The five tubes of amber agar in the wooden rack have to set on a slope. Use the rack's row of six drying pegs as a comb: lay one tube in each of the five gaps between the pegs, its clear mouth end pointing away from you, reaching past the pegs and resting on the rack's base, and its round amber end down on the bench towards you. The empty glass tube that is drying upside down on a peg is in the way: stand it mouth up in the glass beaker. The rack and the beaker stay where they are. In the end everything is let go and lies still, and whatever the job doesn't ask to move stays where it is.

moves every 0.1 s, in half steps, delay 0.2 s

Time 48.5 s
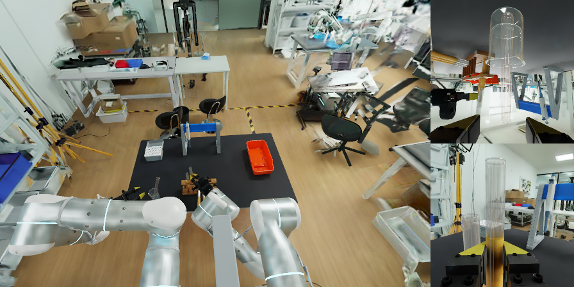C548 R459775429431506572572499569018e562795310 L386775400576514563436500577044e363657301

R498456496
R498476496
R498488498
R500494500
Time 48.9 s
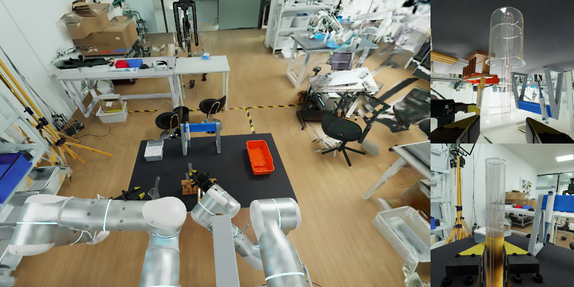C548 R459765428431505572572500570018e561796318 L386775400576514563436500577044e363657301

R500494500
R500494500
R498492500
R498494500
R500496500
hold
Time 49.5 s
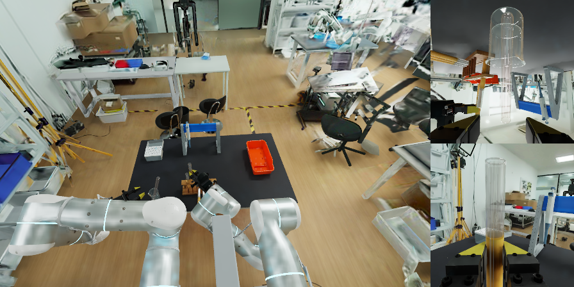C548 R459765428430505572572500570018e561796319 L386775400576514563436500577044e363657301

hold
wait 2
R496496494494504498490
R493494488490506497490
R481484475482514495490
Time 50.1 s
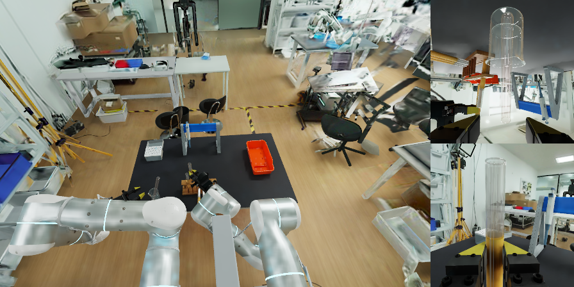C548 R460765428431506572572500569018e559796319 L386775400576514563436500577044e363657301

R480488467474522491490
R474492457467524488490
R487512453459528482490
R494516456457530478490
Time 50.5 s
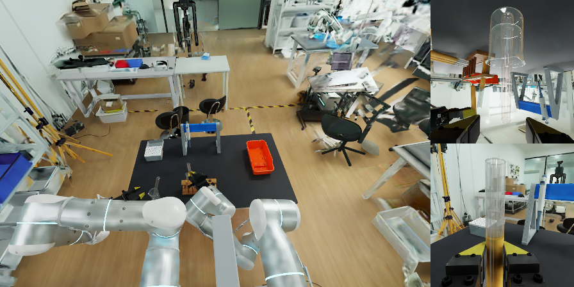C548 R459764422442522578581506559018e539795319 L386775400576514563436500577044e363657301

R497522454455530476490
R502530460453530477490
R504534464451528477490
R508542470449528479490
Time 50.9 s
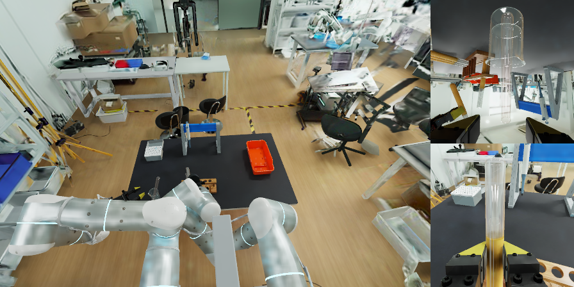C548 R459767412465554576592508537018e508785318 L386775400576514563436500577044e363657301

R509544474449528481490
R511550479445526485490e436446539
R511552481443524487490
R511554489445522489490
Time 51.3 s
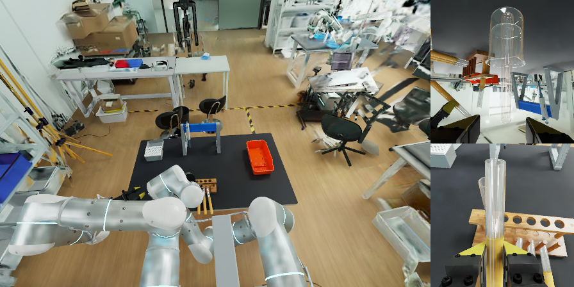C548 R461776403488584553599505514018e487771323 L386775400576514563436500577044e363657301

R509558486442522493490
R509564484446520493490
R511568485450516493490
R507564484468510494490
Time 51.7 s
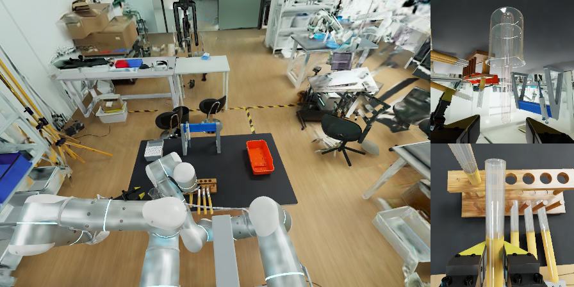C548 R462784400497597524600503499018e480764330 L386775400576514563436500577044e363657301

R505552490484506497490
R500530492494500500490
R500514494
R500504496
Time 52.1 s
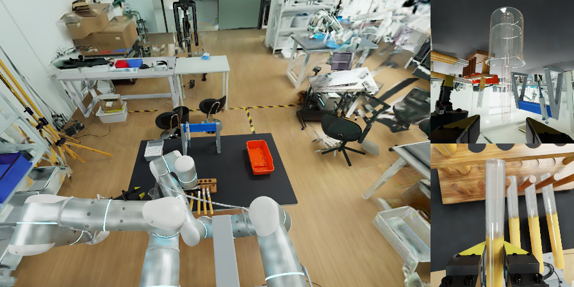C548 R463795399501600506600500492018e478762334 L386775400576514563436500577044e363657301

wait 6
R500506500
R500512502
R502526502500500498490
R502538500
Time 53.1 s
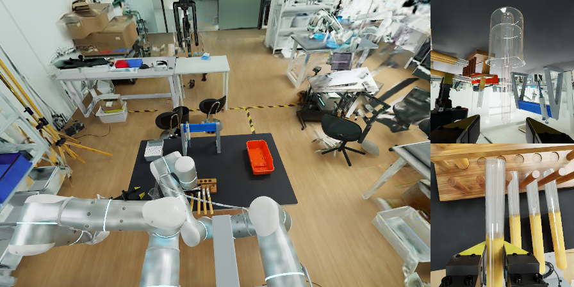C548 R463797398500600505600500493018e479763333 L386775400576514563436500577044e363657301

R502548500
R502550502
R502550506
R502548508
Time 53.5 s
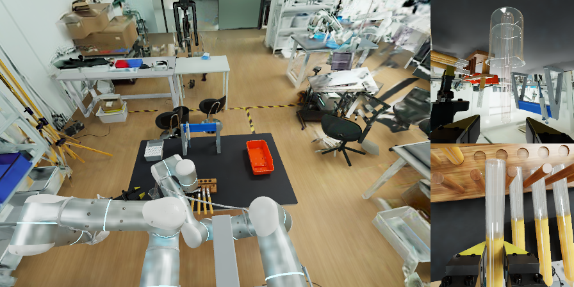C548 R463805399501600506600500493018e481765332 L386775400576514563436500577044e363657301

R500536506
R498526504
R498514504502500500514
R500506502502500500505
